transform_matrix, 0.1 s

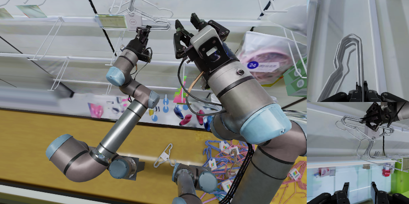R 424 -35 1608, 87 49 0, -49 87 1, 41. L 658 122 1380, 95 -32 -1, 0 4 -100, 5. Camera 81 -13 1883, 37 12 -92, 12 -99 -8
right matrix: -0.003 -0.493 0.870 0.424 0.005 0.870 0.493 -0.035 -1.000 0.006 0.000 1.608; gripper: 0.041
left matrix: -0.322 0.003 0.947 0.658 -0.946 0.039 -0.322 0.122 -0.038 -0.999 -0.010 1.380; gripper: 0.005

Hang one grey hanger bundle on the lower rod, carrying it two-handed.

right matrix: -0.003 -0.493 0.870 0.424 0.006 0.870 0.493 -0.035 -1.000 0.007 0.001 1.608; gripper: 0.040
left matrix: -0.322 -0.001 0.947 0.658 -0.946 0.041 -0.322 0.122 -0.038 -0.999 -0.014 1.376; gripper: 0.000
